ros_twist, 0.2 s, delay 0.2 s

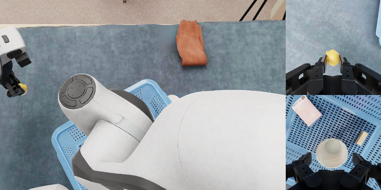R 240 135 104, -1 -7 -100, -90 44 -2, 85. L 330 399 174, -1 0 -100, -78 -63 1, 25. Camera 81 20 891, 35 5 -94, 13 -99 0

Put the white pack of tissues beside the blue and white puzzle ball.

right_twist: {linear: {x: 0.022, y: -0.140, z: -0.015}, angular: {x: -0.44, y: 0.13, z: 0.51}}
right_gripper: {position: 0.085}
left_twist: {linear: {x: 0.000, y: 0.000, z: 0.000}, angular: {x: 0.00, y: 0.00, z: 0.00}}
left_gripper: {position: 0.000}
